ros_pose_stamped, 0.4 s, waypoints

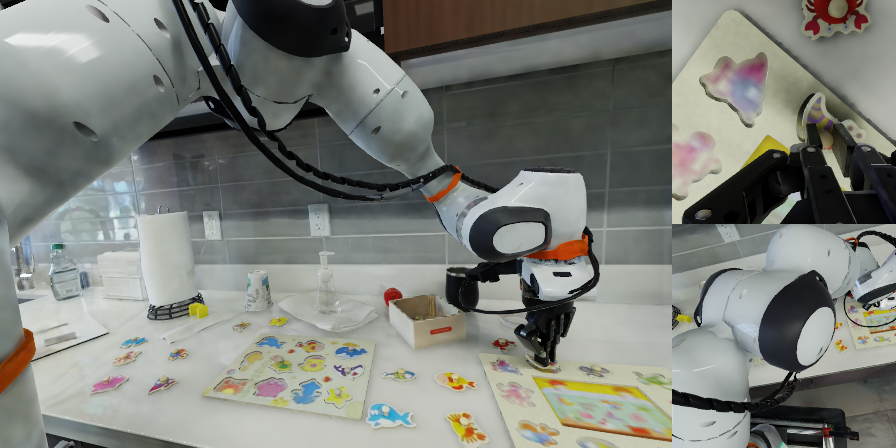R 576 -419 32, 21 -3 -98, 75 -63 18, 12. Camera -8 -313 352, 88 46 -11, 46 -89 -7
pose: {position: {x: 0.5759, y: -0.4192, z: 0.0316}, orientation: {x: 0.899, y: 0.424, z: 0.091, w: 0.059}}
gripper: {position: 0.0123}

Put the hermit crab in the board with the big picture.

pose: {position: {x: 0.5742, y: -0.4199, z: 0.0258}, orientation: {x: 0.902, y: 0.417, z: 0.091, w: 0.060}}
gripper: {position: 0.0001}
